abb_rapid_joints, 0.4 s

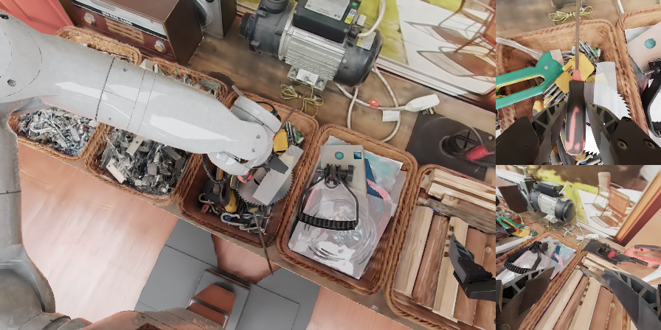R joints -129 -37 149 -121 35 47 52, 372 -381 238, 71 35 -61, 50 -86 10, 79. L joints 160 66 -148 -107 -165 15 57, 404 30 92, 25 -4 -97, -19 -98 -1, 29. Camera 185 -38 779, 26 12 -96, 41 -91 0
T_ROB_R: MoveAbsJ [-129.5,-37.1,149.1,-121.4,35.3,47.5,52.2], vmax, fine, tool0;
T_ROB_R: g_MoveTo 78.8;
T_ROB_L: MoveAbsJ [160.0,65.7,-147.6,-107.1,-164.7,14.8,56.7], vmax, fine, tool0;
T_ROB_L: g_MoveTo 28.6;

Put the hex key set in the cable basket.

T_ROB_R: MoveAbsJ [-129.3,-10.6,136.1,-120.1,37.0,37.7,50.8], vmax, fine, tool0;
T_ROB_L: MoveAbsJ [151.2,59.2,-150.8,-112.8,-171.9,19.5,61.5], vmax, fine, tool0;
T_ROB_L: g_MoveTo 0.0;
